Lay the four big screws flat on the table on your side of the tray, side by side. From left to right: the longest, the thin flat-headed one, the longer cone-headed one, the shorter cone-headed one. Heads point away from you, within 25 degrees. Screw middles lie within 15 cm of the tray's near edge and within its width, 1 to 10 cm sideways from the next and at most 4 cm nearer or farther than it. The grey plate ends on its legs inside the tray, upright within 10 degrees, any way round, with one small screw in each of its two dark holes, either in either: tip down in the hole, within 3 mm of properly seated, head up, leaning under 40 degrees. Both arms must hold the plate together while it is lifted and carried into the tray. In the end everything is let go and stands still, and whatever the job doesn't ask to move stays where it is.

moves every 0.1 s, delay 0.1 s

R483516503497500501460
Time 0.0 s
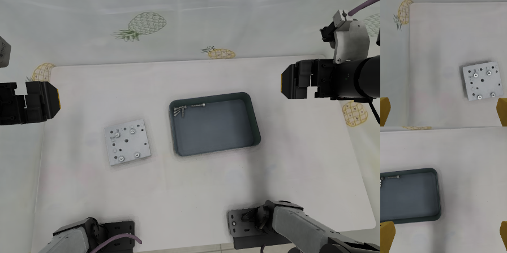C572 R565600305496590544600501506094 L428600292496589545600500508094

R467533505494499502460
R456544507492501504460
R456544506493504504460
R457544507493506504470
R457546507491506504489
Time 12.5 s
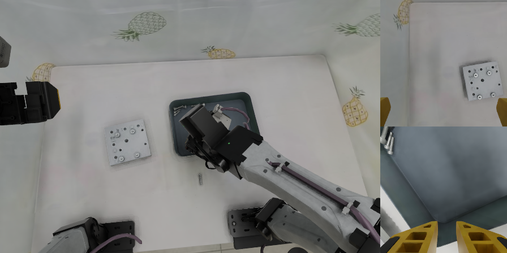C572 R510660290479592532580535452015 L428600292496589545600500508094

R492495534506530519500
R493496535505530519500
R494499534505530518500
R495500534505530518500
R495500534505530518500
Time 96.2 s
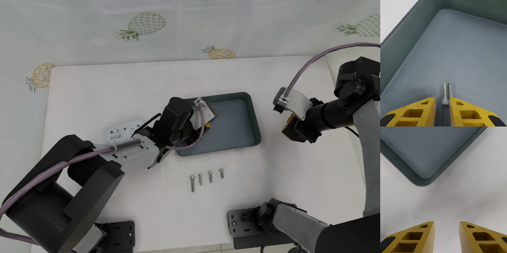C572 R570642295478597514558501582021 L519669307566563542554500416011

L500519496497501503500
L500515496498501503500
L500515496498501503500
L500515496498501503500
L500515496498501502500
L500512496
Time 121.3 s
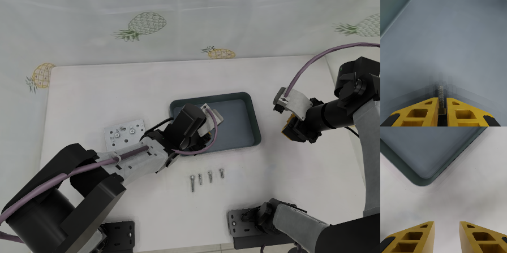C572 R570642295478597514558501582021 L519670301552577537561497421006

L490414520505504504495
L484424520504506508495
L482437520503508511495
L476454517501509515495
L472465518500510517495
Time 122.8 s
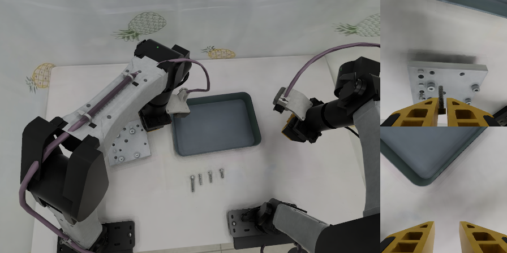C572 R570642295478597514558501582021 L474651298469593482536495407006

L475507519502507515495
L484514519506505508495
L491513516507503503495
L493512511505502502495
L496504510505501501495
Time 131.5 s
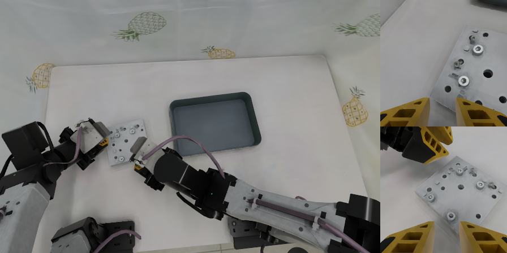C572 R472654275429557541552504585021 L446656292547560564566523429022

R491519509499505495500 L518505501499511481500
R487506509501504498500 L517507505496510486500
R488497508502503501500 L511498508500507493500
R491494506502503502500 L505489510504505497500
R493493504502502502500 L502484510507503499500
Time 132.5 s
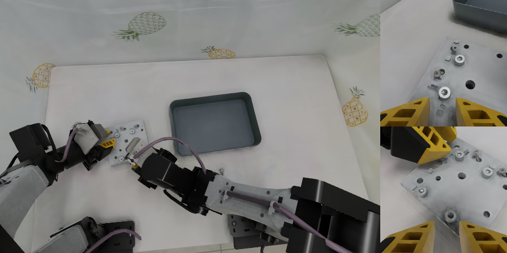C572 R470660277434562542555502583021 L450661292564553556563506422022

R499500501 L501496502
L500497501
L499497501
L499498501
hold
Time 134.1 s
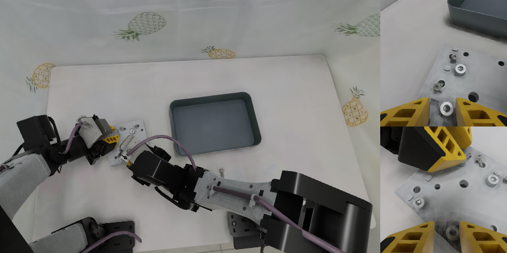C572 R466663279436563543557501582021 L453662295568553550558502418022

R502507501498499498500 L502509499495500499500
R503507501498499497500 L501507498495499499500
R504507501498499497500 L500506498496499499500
R505507501499499497500 L500506499496499499500
R505507500499499498500 L500506498496499500500
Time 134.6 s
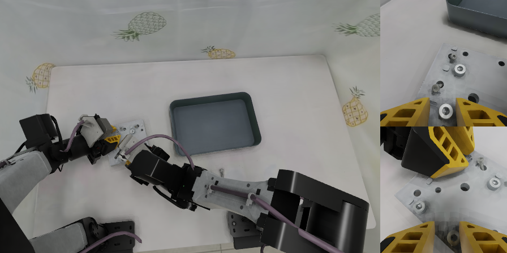C572 R465663280436563543557501582021 L454663295569554549557500418022

R505507500498499497500 L500506498497499500500
R505507501499499497479 L500504498497499500478
R505506500499499498479 L500504498498499500478
R503506496499498498495 L499503499499499501489
R502506495 L499503499499499500489
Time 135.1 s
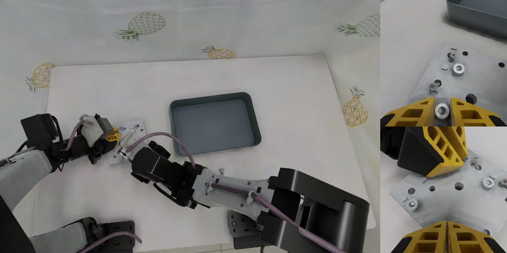C572 R466663281437564544557501582000 L454663295569554548558498418012

R503506496 L499503499499499500489
R503506496 L499503499
R502506496 L499503499
R502506496 L499503499
R502506496 L499503498
R502506496 L499503498
R502506496 L500503498
R502506496 L500503498
R502505496 L500503498
R502505496 L500503498
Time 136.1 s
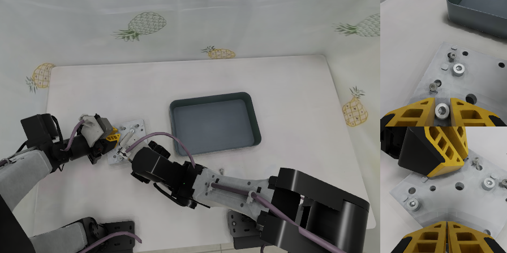C572 R466663281436564544557500582000 L454663295569554548558498418012

R502505496 L500503498
R502505496 L499503498
R502505496 L499503498
R502505497 L500503498
R503505497 L500503498
R502505496 L500503498
R502505496 L500503498
R502504496499500499521 L499503498498500501514
R503503497499500500521 L499503498498500501509
R504503499499501499514 L499504499500502501506
R507503503501503498500 L500502500504504501500
R506504503501504498500 L501502500503504501500
R506506502501505497500 L501502499502504501500
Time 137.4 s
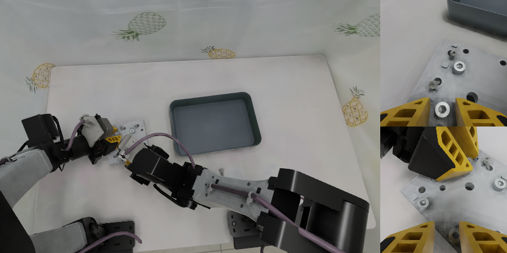C572 R465663279434563540554503584021 L454664295570553547557498418021

R506509501501506497500 L500502499501503502500
R507511502500507497500 L499502499501502502500
R507511501500506496500 L499501499
R508511502499506496500 L499501498
R507510502500505497500 L499501499
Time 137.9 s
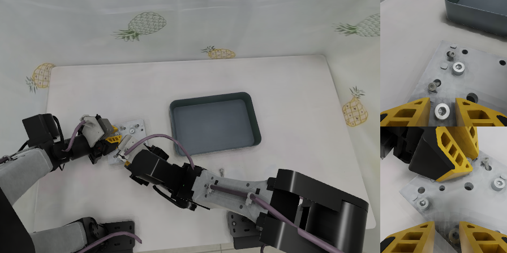C572 R465663279435563542555502583021 L454664295570553547556500417021

R507510502500505497500
R507510502500505497500
R508511502499505496500
R508511502499505496500
R507510502500505497500
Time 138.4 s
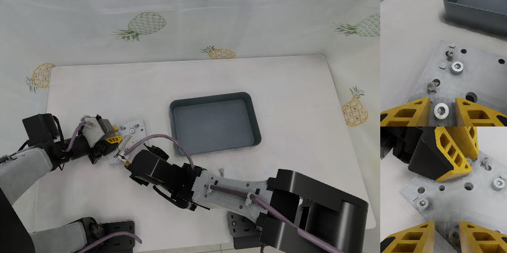C572 R465663279435563542555502583021 L454664295571553547555501416021

R507510502499505497500
R507510502499505497500
R507510502499505497500
R507510502499505497500
R507510502500505497500
R506507501500505498500 L499500500500500500479
R506504501500505498500 L499500500500500500479
R505501501500504499500 L500501500500500500489
R504498501501504500500 L500500500500500500489
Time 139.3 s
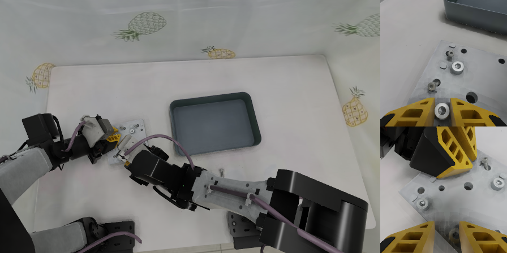C572 R465663279435563542556502583021 L454664295570554547555500417012

R504497501501504500500 L500500500500500500489
R506496501501504500500
R507496502501505501500
R507496502501505501500
R505496503501505500500
R504497503501504500500
R503496504501504501500
R504496504501504500500
R503496503501504500500
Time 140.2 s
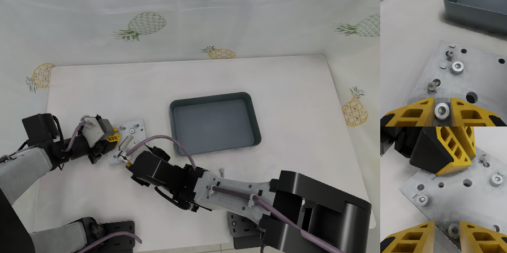C572 R466663279435563542556503583021 L454664295570554547555500417012

R502496503501503500500
R501496504502503501500
R500496503
R500497503
R493489504502500503500
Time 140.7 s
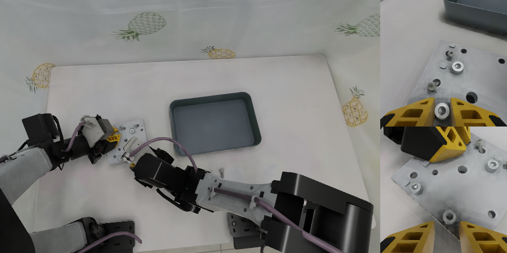C572 R468665278438566543558501581021 L454664295570554547555500417012

R493490504502500503500
R493490504502500503500
R490485506502500505500
R487481508503500506500
R485482509503500506500
R485485510502500505500
R489489508502500504500
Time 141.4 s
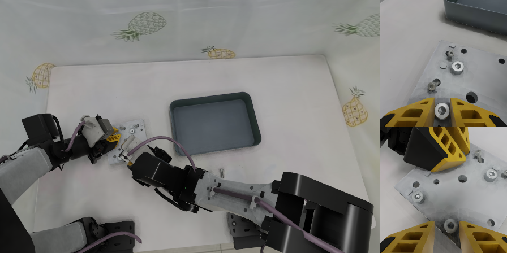C572 R466662279437564544559502581021 L454664295570554547555500417012

R493493507
R495496506
R496496505
R496496505
R496496506
R496497505
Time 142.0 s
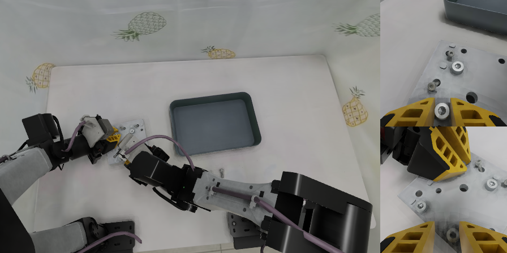C572 R465661280436562545559503581021 L454664295570554547555500417012

R497498503
R498499501
hold
hold
hold
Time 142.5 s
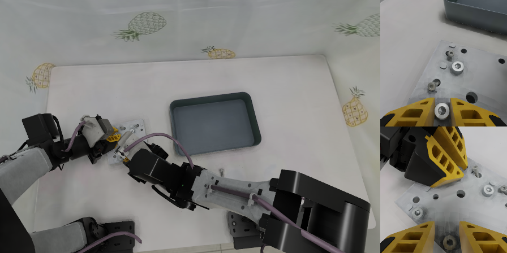C572 R464660281435561546559502580021 L454664295570554547555500417012

hold
R502503498499500498500
R504505498498500496500
R506507497498500496500
R505509498498500496500
R504510498498501497500
R505512498498501496500
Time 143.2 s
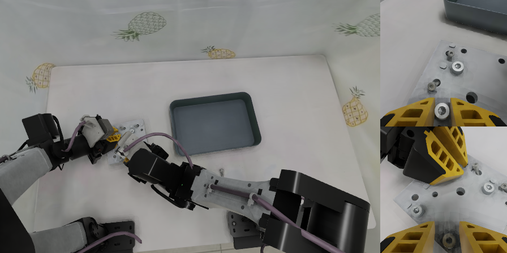C572 R465662281437563545559501581021 L454664295570554547555500417012

R504512498498501496500
R504509498498500497500
R503507498
R503504498
R503504498
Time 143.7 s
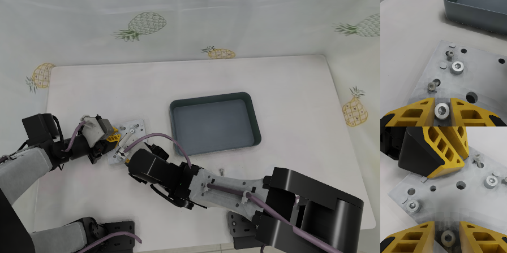C572 R465664281438565545559501580021 L454664295570554547555500417012

R503504498
R503504498
R502503499
R502502499
R501502499
hold
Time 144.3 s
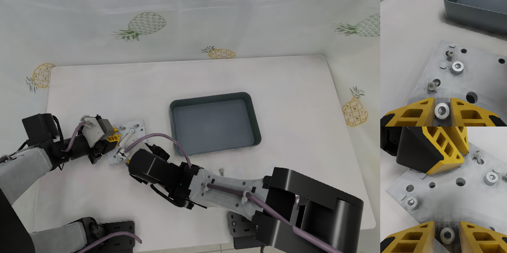C572 R466664281439566544559501581021 L454664295570554547555500417012

hold
R501501499500500500479
R501501499500500500479
R500501499500500500489
R500501499500500500489
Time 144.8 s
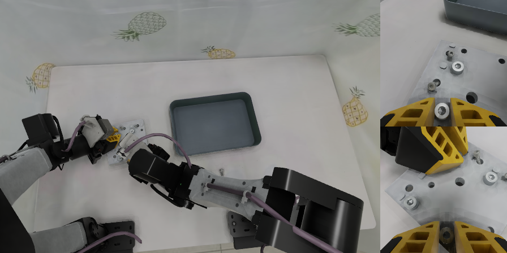C572 R466664281439566544559500580012 L454664295570554547555500417012

R500501499500500500489
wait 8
R501494499 L500493500
R501488499 L500486500
R503473500 L504472501
R505460502 L507459503
R511453508504500501490 L512450511507500500490
R516452514507501501490 L517448517509501500490
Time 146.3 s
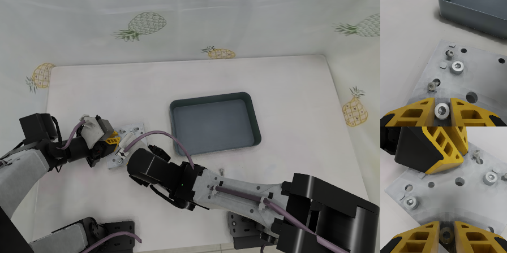C572 R467660278439569540559505581012 L455661292569558543556495417012

R526461517507501501490 L528457519508500499490
R533469518506500501490 L535465520507500498490
R530478514505499502490 L531474517506499498490
R532484511504498502490 L533482512503498497490
R536488510503498501490 L536486511502498497490
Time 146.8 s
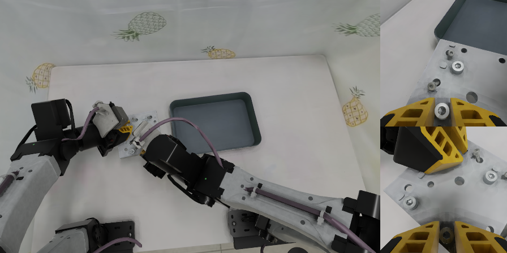C572 R479651284441568544561501579012 L467650299570556545554501416012

R536489508502498501490 L536488509501498497490
R536489508502497502490 L537489510501497497490
R538490509502497502490 L539490510501497497490
R536491508502498502490 L536492509501498497490
R536492507502498502490 L537492509501498497490
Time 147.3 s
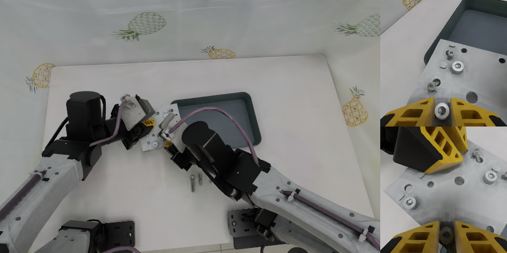C572 R495650288441568544560501580012 L483649302569555546555501417012

R538491509502498502490 L540491511501499497490
R536489509503499502490 L537489512502499497490
R536487511504499503490 L538486514504500498490
R538487512505499503490 L540485515504500498490
R536487512505499503490 L538486514504500497490
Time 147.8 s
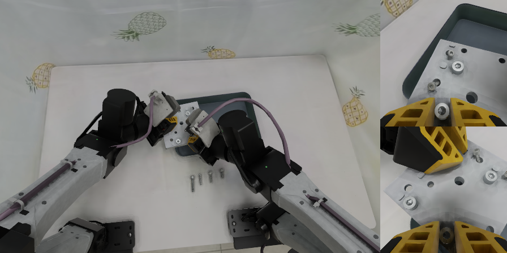C572 R510650291441569542560503580012 L498650305569556545556499417012

R535492511505499502490 L538491514504499497490
R537496511505499502490 L540495513503499497490
R527496508504499502490 L530495510502500498490
R518504506504499502490 L521504508502499498490
R512511506504498502490 L515510507502499497490
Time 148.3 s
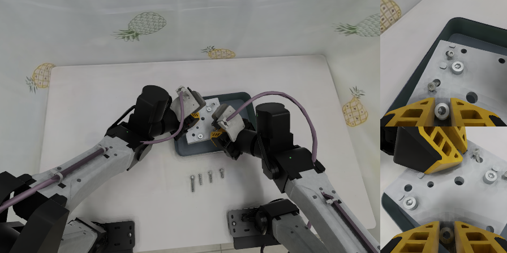C572 R523652294440568543560503580012 L511652309569555546555500416012

R510512504503499502490 L513512505
R506512501502499502490 L509513503
R503509501503498502490 L506510502
R502509500503498502490 L504510501
R501507499502498502490 L504508500
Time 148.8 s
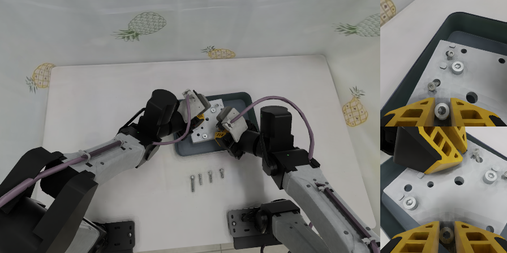C572 R526659296441568544561502579012 L514659310570554546555501416012

R501505499502498502490 L504506500
R500503500502498502490 L503504500
R499503500502498502490 L502504500
R499503500502498502490 L502504500
R499503500502498502490 L503504500
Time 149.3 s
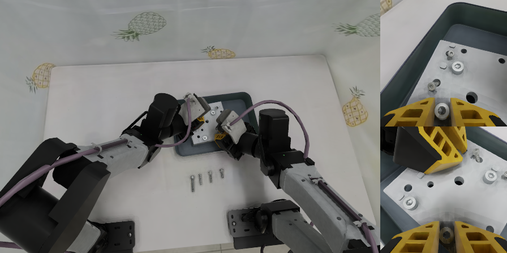C572 R527664296441568544561502580012 L515664310570555547555501417012

R499500499502499502490 L503501500
R499500497 L503501498
R499500496 L502502497
R499500496 L502502497
R499500496 L502502497
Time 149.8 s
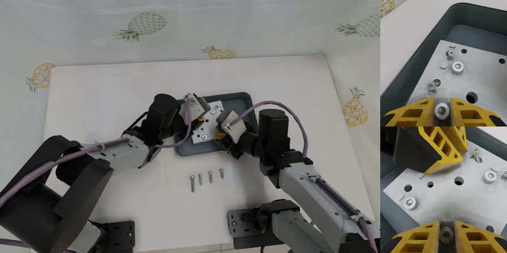C572 R527664297441567545561500580012 L515664311569554548556502417012

R499500496 L502502497
R499500496 L502502497
R499500496 L502501497
R499500496 L502501498
R498500497 L501501498
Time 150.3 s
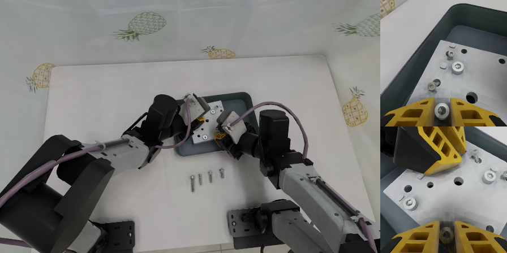C572 R527664297440566546561500579012 L515664311570553548556502417012

R498499497 L501501498
R498499497 L501501498
R498499497
R498499498
R498499498
R498499499
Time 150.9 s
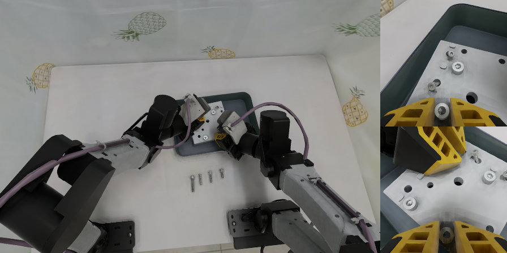C572 R527664297440566546561500579012 L515664311570553548556501417012

R498499499500498501514 L500501500500500500514
R498499499500498501513 L499500500500500500513
R498499500500499500510 L499500500500500501510
R502499505502501498500
R504500506502502497500
R504500506502502497500
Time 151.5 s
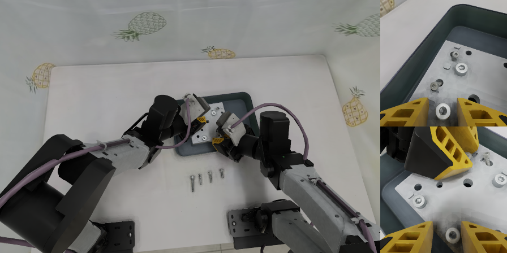C572 R526664295436565542558504581024 L515664311570553548557500418024

R504500506502502497500
R504500506502502497500
R506490503506503498500 L497489498503501500500
R507478501511503499500 L494478496504500499500
R509467497518504500500 L489459492508499496500
R512466493521505501500 L486438492513498493500
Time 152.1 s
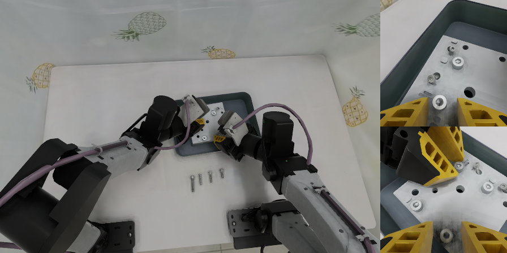C572 R527658296438561549560496580024 L514664308569555547556500417024

R515469491524507501500 L477428496512496493500
R516472491525507501500 L467431498509494495500
R519478492514507500500 L465453500504493498500
R522481494503507499500 L469470500502495499500
R520484497494505499500 L473477500500496500500
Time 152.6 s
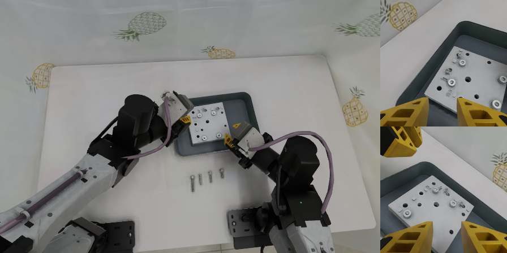C572 R533646292443542571567473570024 L501646305565553554563501422024

R516473502495502499500 L474473500500496500500
R514474503493500499500 L466470500499495500500
R513481502490500499500 L457468502498494500500
R514483503490500499500 L451459505499493501500
R514483503491501499500 L451452505499493502500
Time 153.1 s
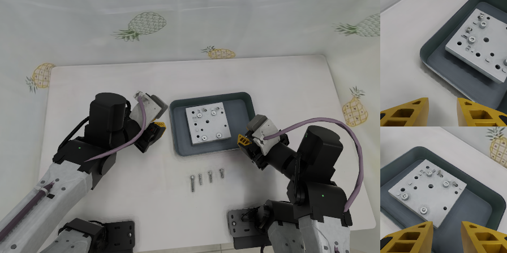C572 R541641291449556565571485569024 L482648299553570549573493432024

R515483504491501498500 L472454510506498500500
R515482504491501498500 L492461514512502498500
R517488504490501498500 L504471511511504497500
R518495504490502498500 L504475509509503497500
R519494504490502497500 L504475509509502496500
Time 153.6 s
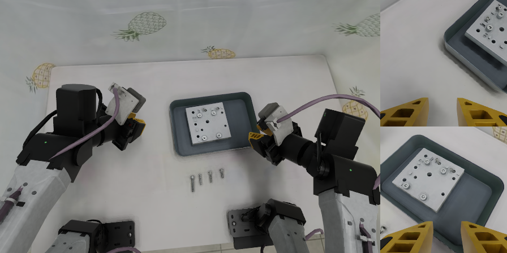C572 R547638291451568554573498569024 L472642299547574548577492436024

R520489503489503496500 L504475509509502496500
R515488504494502496500 L503478508508501497500
R510492504499501497500 L502485507505501498500
R505495502 L501493504
R504495502 L500498502
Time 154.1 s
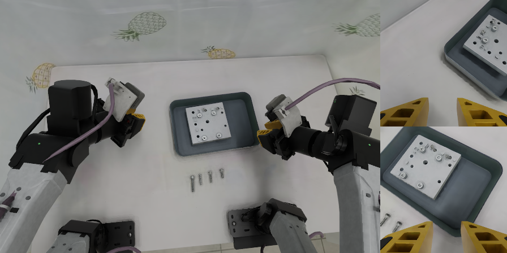C572 R551637292453576545574506567024 L473636301550569552575494435024

R503495502
R503495502
R503496501
R502498500
hold
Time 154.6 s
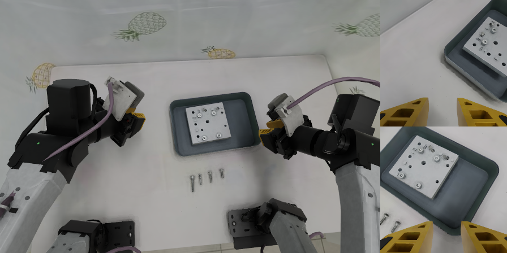C572 R552636292454576546574505567024 L473636301551569552575494434024

hold
hold
hold
hold
hold
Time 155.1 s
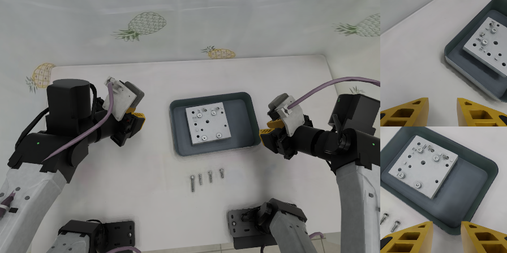C572 R552636292454576546574505567024 L473636301551569552575494434024

hold
hold
hold
hold
hold
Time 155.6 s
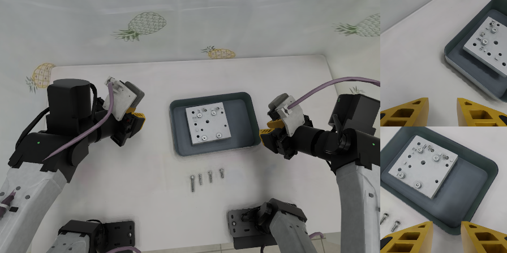C572 R552636292454576546574505567024 L473636301551569552575494434024

hold
hold
hold
hold
hold
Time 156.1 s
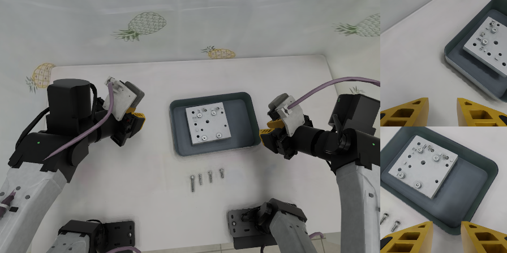C572 R552636292454576546574505567024 L473636301551569552575494434024

done
